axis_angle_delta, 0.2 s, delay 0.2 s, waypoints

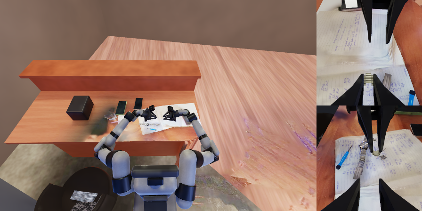R 499 -78 88, -3 89 -45, 100 4 1, 25. L 507 -3 86, 9 -83 -56, -99 -12 2, 12. Camera -121 0 1042, 62 -2 -79, -2 -100 2

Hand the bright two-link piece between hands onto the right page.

right position: 0.0 1.0 -0.4; rotation: -0.65 -0.57 0.50 0.4; gripper: 2.4
left position: -0.8 -2.6 0.3; rotation: -0.08 -0.20 -0.98 4.4; gripper: 0.7
